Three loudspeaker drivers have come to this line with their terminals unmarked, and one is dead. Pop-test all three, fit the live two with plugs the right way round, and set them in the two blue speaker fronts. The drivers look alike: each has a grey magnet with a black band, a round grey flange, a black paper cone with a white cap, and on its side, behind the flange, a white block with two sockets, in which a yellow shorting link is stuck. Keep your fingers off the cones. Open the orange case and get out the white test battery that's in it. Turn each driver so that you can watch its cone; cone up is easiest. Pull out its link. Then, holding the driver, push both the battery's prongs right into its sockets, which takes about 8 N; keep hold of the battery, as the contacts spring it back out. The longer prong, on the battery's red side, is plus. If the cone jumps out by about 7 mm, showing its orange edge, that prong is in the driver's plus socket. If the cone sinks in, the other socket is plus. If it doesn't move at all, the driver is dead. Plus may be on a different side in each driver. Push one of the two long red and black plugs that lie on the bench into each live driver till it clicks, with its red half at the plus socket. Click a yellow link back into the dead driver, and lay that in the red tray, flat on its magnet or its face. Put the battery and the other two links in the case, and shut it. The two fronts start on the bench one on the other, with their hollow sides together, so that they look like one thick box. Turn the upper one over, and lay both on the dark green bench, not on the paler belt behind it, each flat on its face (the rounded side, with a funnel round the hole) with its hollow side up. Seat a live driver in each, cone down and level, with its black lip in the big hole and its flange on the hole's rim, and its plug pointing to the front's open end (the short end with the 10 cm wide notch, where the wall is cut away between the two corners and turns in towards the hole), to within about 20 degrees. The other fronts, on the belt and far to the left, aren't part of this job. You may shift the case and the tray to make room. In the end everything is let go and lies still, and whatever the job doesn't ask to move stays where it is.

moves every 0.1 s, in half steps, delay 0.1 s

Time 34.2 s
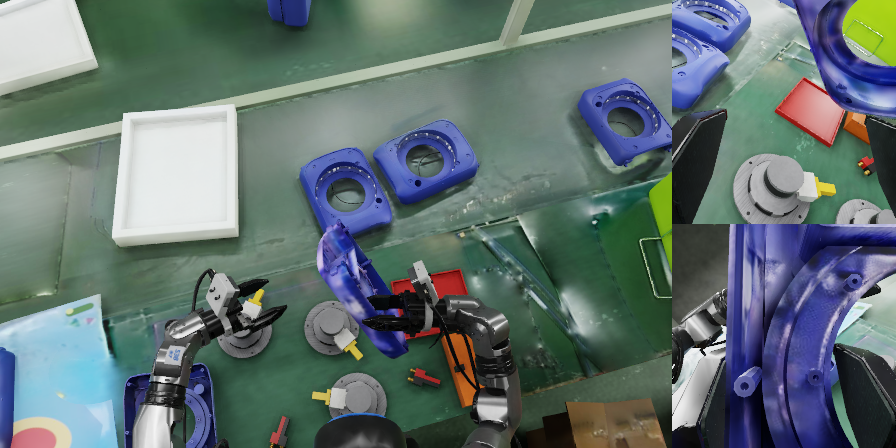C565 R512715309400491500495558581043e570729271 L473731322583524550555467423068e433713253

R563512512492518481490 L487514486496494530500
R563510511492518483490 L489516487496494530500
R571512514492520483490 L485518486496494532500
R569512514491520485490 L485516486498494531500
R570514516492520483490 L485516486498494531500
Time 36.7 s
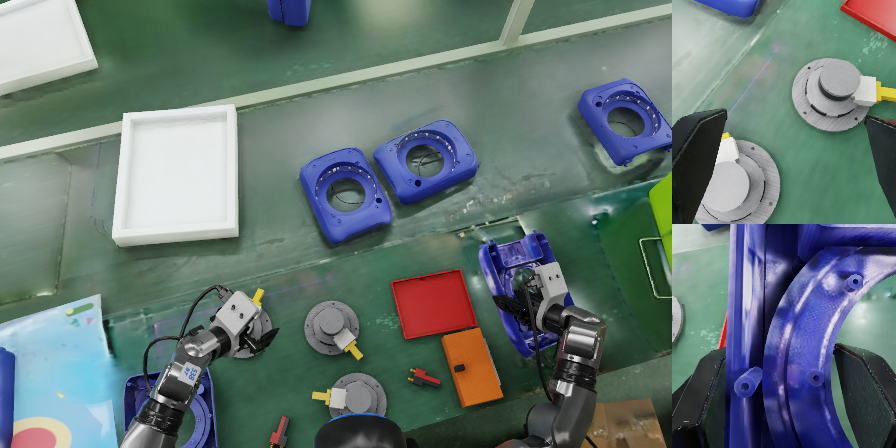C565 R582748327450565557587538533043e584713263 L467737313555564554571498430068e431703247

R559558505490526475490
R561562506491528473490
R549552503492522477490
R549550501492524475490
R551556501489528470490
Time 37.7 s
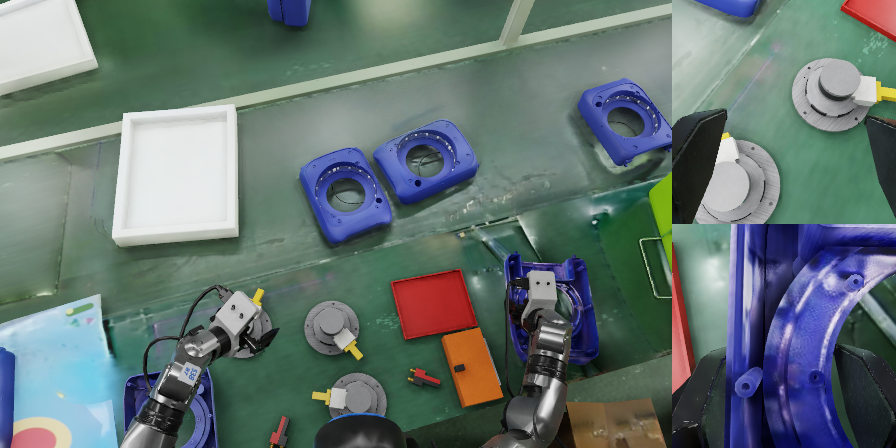C565 R596773330496582557600507497043e578722267 L467737313555564554571498430068e431703247

R521534491497508489490
R520528493498506491490
R516524494498504493490
R517522492497502495490
R515518491497500495490
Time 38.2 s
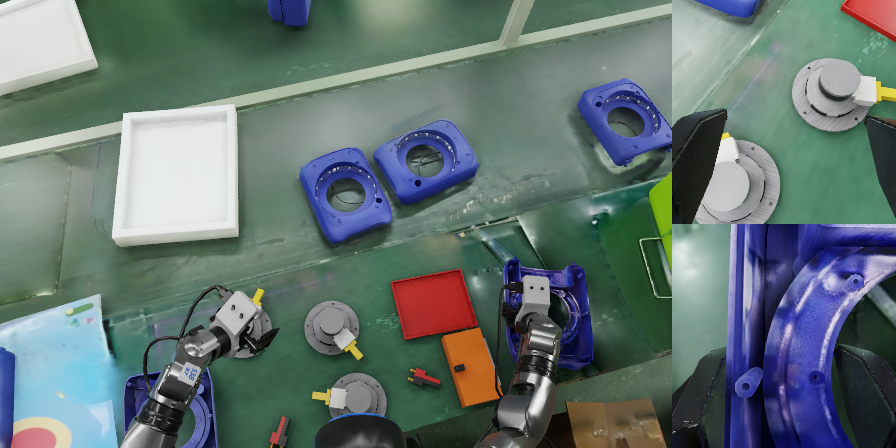C565 R597779330501582557600504493043e576725268 L467737313555564554571498430068e431703247

R513518491497500495490
R512518493497500495490
R510518492497500495490
R513516491495502495490
R512514487495500495490
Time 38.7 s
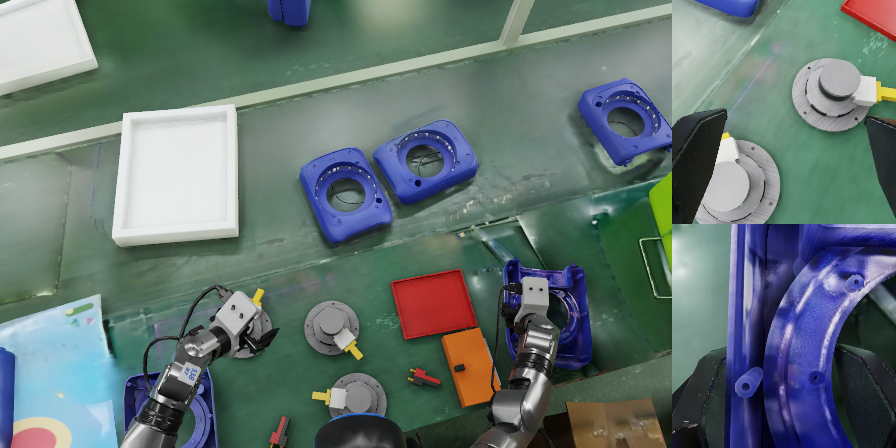C565 R597781330501581558600504493043e574724270 L467737313555564554571498430068e431703247

R510514484493500496490
R508512484493500496490
R510512484493502496490
R508512484493502496490
R508512484495502497490
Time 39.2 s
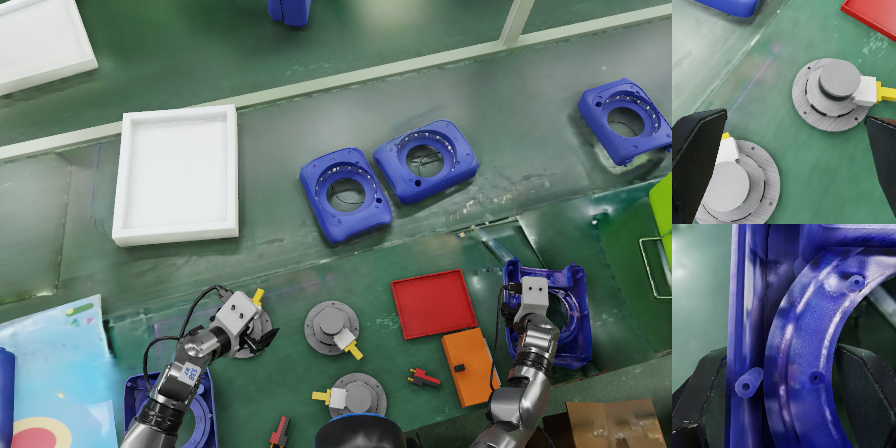C565 R597781331501581558600503493043e574724271 L467737313555564554571498430068e431703247

R508510486494502498490
R507508487
R507506489
R506506491
R506506491
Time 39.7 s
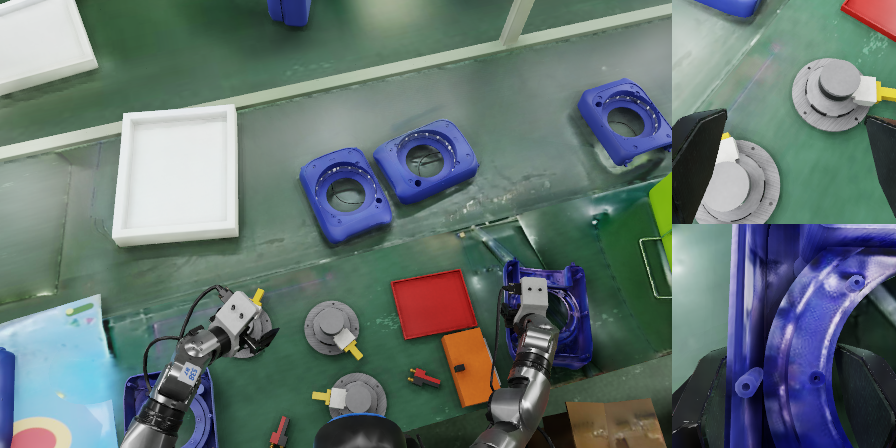C565 R597781330502581558600503494043e574724271 L467737313555564554571499430068e431703247

R506506493
R504504493
R502504494
R499504496
R501502496
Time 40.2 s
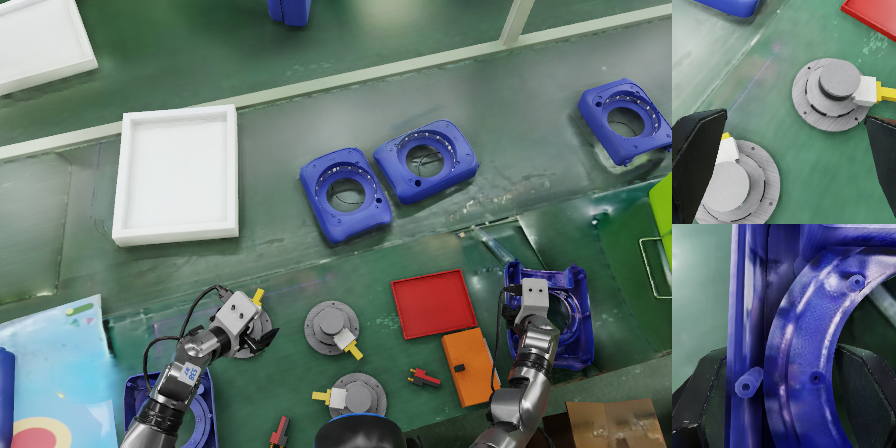C565 R598782330502582557600502494043e574725271 L467737313555564554571499430068e431703247

hold
R501502498500500500523
R501502498500500500523
R499498502502500501519
R491480527510494501500
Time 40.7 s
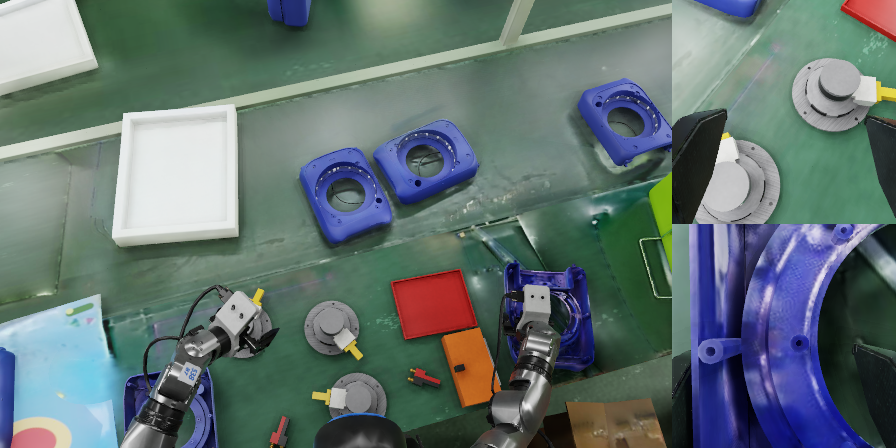C565 R600785325504585552600501490065e574725270 L467737313555564554571499430068e431703247

R490482524510494501500
R493488517506496500500
R496494507
R497472487
R497448466
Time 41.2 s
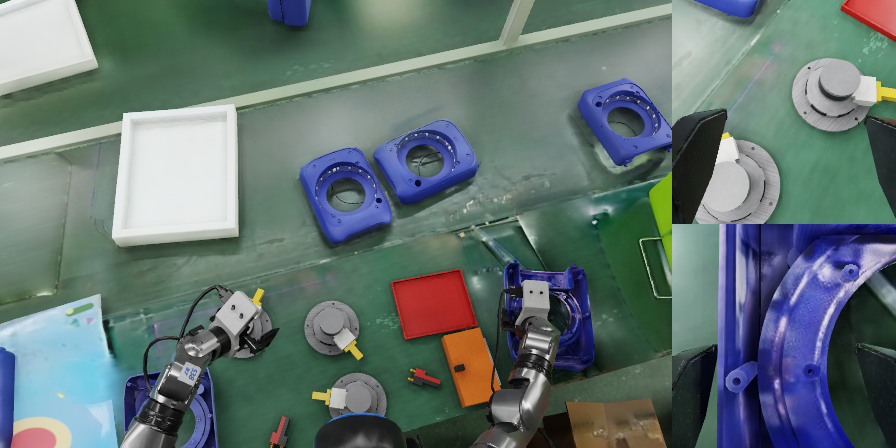C565 R600782327504583555600501492065e576724267 L467737313555564554571499430068e431703247

R485424461500492500500
R476416467502486501500
R476432475497476495500
R478452482492466492500
R479466484489462489500
